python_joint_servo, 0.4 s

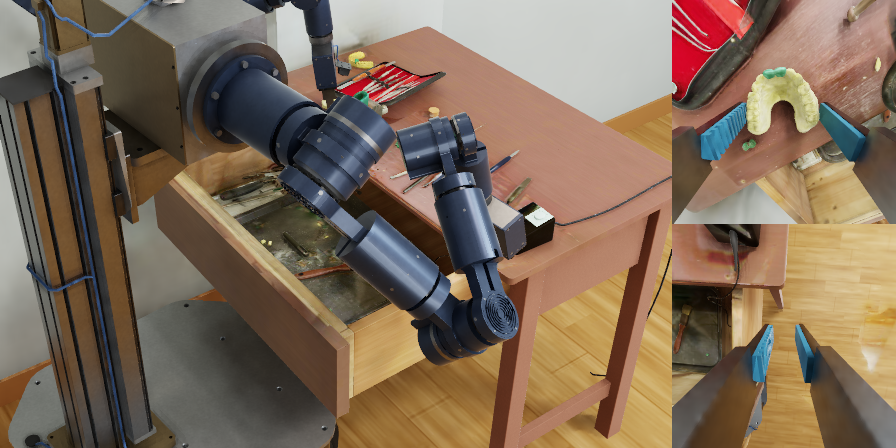R joints 124 -55 52 133 44 -117 -120, 387 -424 84, 30 2 -95, -1 -100 -2, 21. L joints -131 -98 134 -75 -23 102 -9, 583 211 30, 10 -9 -99, -63 -78 1, 67. Torso joints 491. Base. Camera -698 -1294 1185, 52 61 -60, 76 -65 0
right.servo_j([2.172, -0.965, 0.915, 2.319, 0.770, -2.036, -2.099])
right.gripper.move(0.021)
left.servo_j([-2.288, -1.703, 2.330, -1.317, -0.406, 1.787, -0.150])
left.gripper.move(0.067)
torso.move(0.491)
base.move(0.000, 0.000, 0.000)

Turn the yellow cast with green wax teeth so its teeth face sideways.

right.servo_j([2.180, -0.946, 0.901, 2.321, 0.782, -2.018, -2.086])
right.gripper.move(0.020)
left.servo_j([-2.314, -1.671, 2.347, -1.308, -0.481, 1.769, 0.056])
left.gripper.move(0.027)
